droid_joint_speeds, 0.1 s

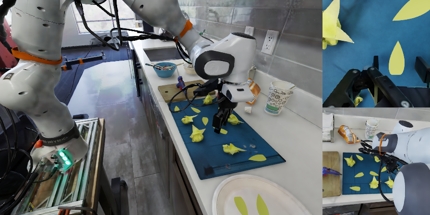R joints 0 27 -11 -109 8 135 39, 618 -107 22, -2 2 -100, 81 58 0, 60. Camera 289 -535 451, 17 82 -55, 97 -22 -4

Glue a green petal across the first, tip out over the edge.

[0.01, 0.00, 0.00, 0.00, -0.01, 0.00, 0.01, 0.32]
